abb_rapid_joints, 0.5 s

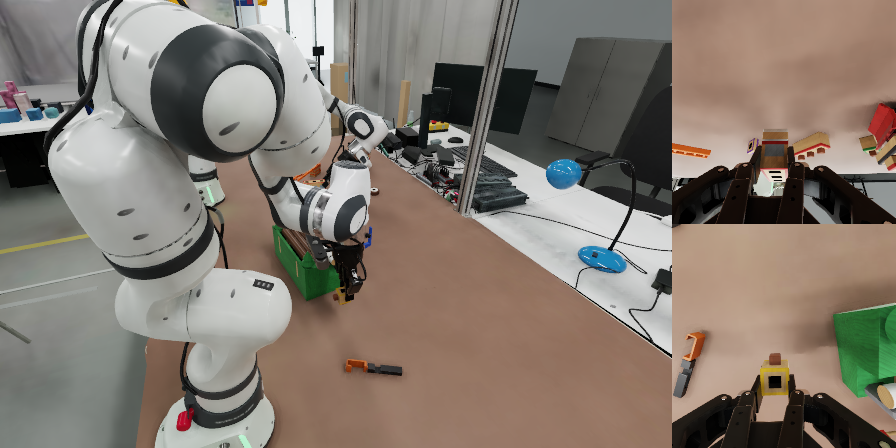R joints 62 -17 -36 -163 -18 148 -135, 310 -347 104, 0 0 -100, 3 100 0, 32. L joints -31 51 15 -73 -15 76 -3, 485 323 91, -70 12 -70, -17 -98 0, 32. Camera 53 -936 716, 30 79 -53, 93 -36 0
T_ROB_R: MoveAbsJ [62.5,-16.5,-36.4,-162.6,-17.6,148.2,-135.4], vmax, fine, tool0;
T_ROB_R: g_MoveTo 31.9;
T_ROB_L: MoveAbsJ [-30.7,50.7,15.2,-72.9,-15.2,76.3,-3.1], vmax, fine, tool0;
T_ROB_L: g_MoveTo 31.8;

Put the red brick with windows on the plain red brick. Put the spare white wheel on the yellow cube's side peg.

T_ROB_R: MoveAbsJ [62.5,-16.2,-36.4,-162.5,-17.6,148.3,-135.4], vmax, fine, tool0;
T_ROB_R: g_MoveTo 0.4;
T_ROB_L: MoveAbsJ [-35.5,45.3,17.4,-76.4,-11.4,84.2,-15.2], vmax, fine, tool0;
T_ROB_L: g_MoveTo 0.0;
